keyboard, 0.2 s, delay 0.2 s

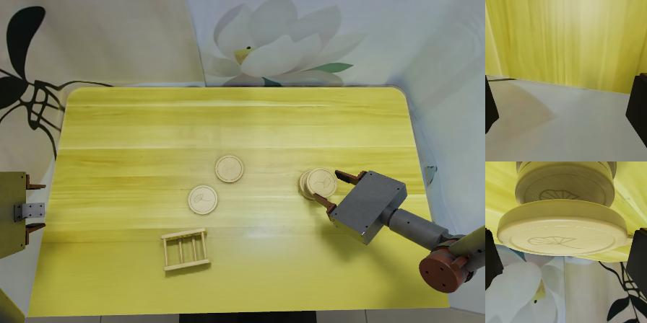R 229 692 166, -54 64 54, -70 0 -71, 72. L -407 626 106, -1 96 29, 2 29 -96, 72. Camera 771, 3 95 31, 100 -3 0

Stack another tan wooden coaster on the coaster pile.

R> a3 f9 w2 x11
